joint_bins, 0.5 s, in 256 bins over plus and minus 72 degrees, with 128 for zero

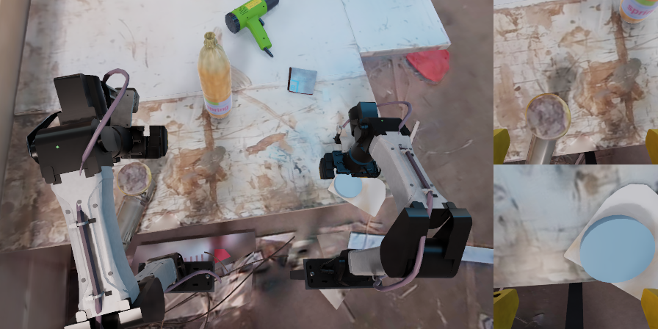R joints -2 90 66 -68 0 -3, 258 -236 93, -4 2 -100, 2 -100 -2, 84. L joints 12 76 97 -83 6 12, 274 273 301, 47 0 -88, -2 -100 -1, 94. Camera -5 49 868, 36 -2 -93, -2 -100 1

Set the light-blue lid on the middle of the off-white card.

118 123 118 132 128 126 255 128 128 128 128 128 128 255
